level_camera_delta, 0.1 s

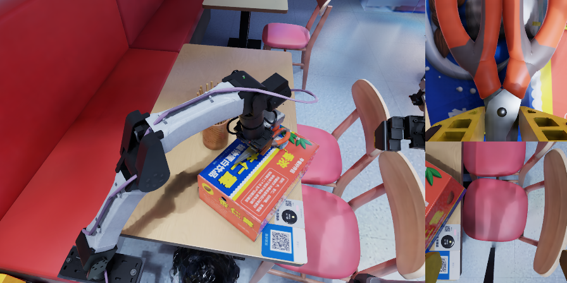R 409 405 336, 8 88 47, 99 -1 -14, 94. L 122 554 456, 22 96 18, 70 -2 -71, 27. Camera 725, 0 76 65, 100 0 0

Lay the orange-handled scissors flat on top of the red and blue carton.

L492489505503491501484
